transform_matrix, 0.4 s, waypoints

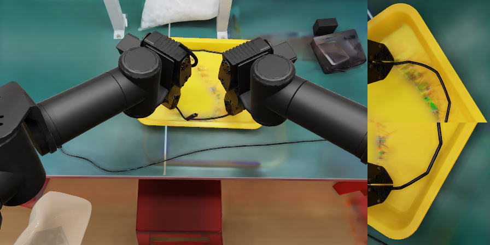R 497 -114 18, 0 1 -100, -89 -46 0, 3. L 514 48 26, 1 -1 -100, 83 -56 1, 3. Camera 147 2 855, 35 2 -94, 1 -100 -1
right matrix: 0.463 -0.886 -0.004 0.497 -0.886 -0.463 0.008 -0.114 -0.009 0.000 -1.000 0.018; gripper: 0.003
left matrix: 0.559 0.829 0.007 0.514 0.829 -0.559 -0.006 0.048 -0.001 0.009 -1.000 0.026; gripper: 0.003

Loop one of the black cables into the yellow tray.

right matrix: 0.488 -0.873 0.001 0.500 -0.873 -0.488 0.001 -0.117 0.000 -0.001 -1.000 0.021; gripper: 0.026
left matrix: 0.669 0.743 -0.002 0.512 0.743 -0.669 -0.007 0.050 -0.007 0.003 -1.000 0.026; gripper: 0.034
